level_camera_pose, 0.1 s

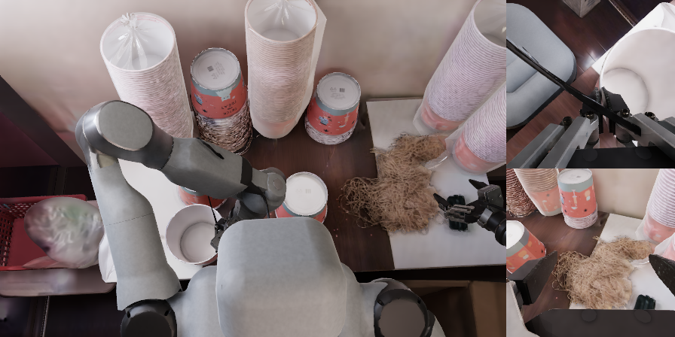R 472 1043 360, -33 59 74, 92 3 38, 100. L -108 1188 234, -38 89 -25, -78 -16 61, 4. Camera 1333, -1 93 37, 100 1 0
R618761340467559574592503538100 L473797308462589475422484561004

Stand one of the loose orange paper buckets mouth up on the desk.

L473798309462589474422484560016
